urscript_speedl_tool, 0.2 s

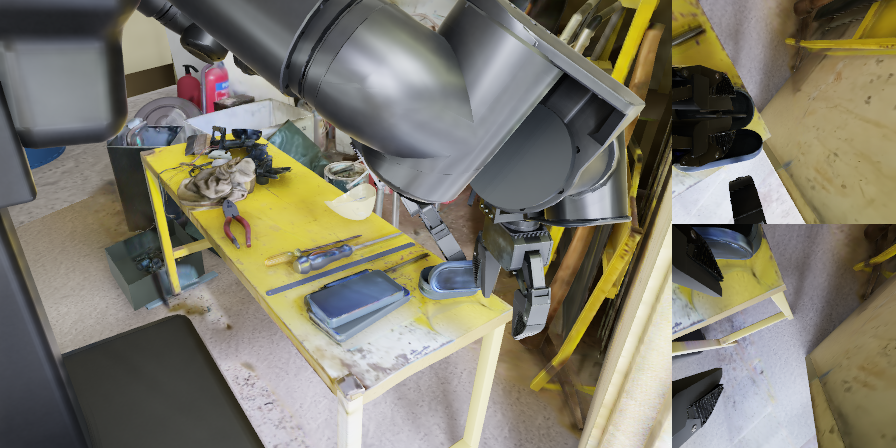R 235 489 560, 1 100 0, 19 0 -98, 81. L 201 482 702, 53 82 -22, 2 -27 -96, 9. Camera 535, 0 51 86, 100 0 0

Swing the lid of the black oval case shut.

speedl(in_tool([0.000, 0.000, 0.000, 0.00, 0.00, 0.00]), a=5) # right
rq_move(1) # right
speedl(in_tool([-0.003, -0.012, -0.174, 0.00, 0.00, 0.00]), a=5) # left
rq_move(225) # left
